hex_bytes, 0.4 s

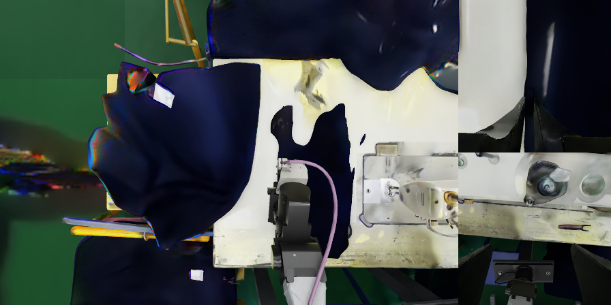R 597 506 -159, -6 90 44, 100 2 9, 87. L 124 760 -117, 4 91 42, 100 -3 -4, 9. Camera 803, -1 100 0, 100 1 0

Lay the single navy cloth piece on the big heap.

80080080080080080000095948574F80D8187FBFFF
